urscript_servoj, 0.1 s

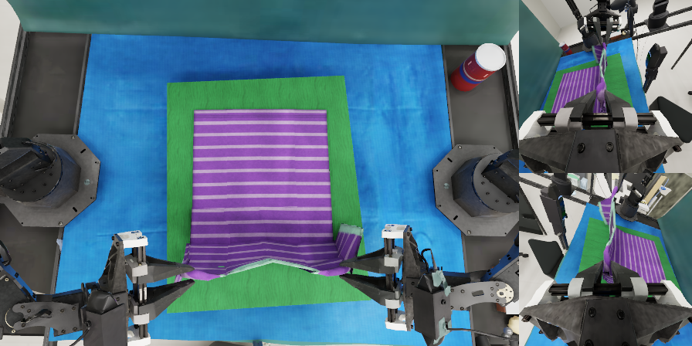R joints 49 -13 43 -78 45 85, -175 -123 210, 6 87 -48, 95 10 30, 12. L joints -54 -11 33 70 59 -78, -187 128 254, 18 -86 -47, -95 -2 -32, 11. Camera -157 33 816, 23 -2 -97, 2 -100 2
servoj([0.8489, -0.2194, 0.7531, -1.3659, 0.7881, 1.4921]) # right
rq_move(203) # right
servoj([-0.9370, -0.1924, 0.5731, 1.2131, 1.0316, -1.3685]) # left
rq_move(203) # left

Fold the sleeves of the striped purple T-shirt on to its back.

servoj([0.8865, -0.0692, 0.6383, -1.3919, 0.9024, 1.4346]) # right
rq_move(255) # right
servoj([-1.0139, -0.1089, 0.4742, 1.1965, 1.2140, -1.2368]) # left
rq_move(255) # left
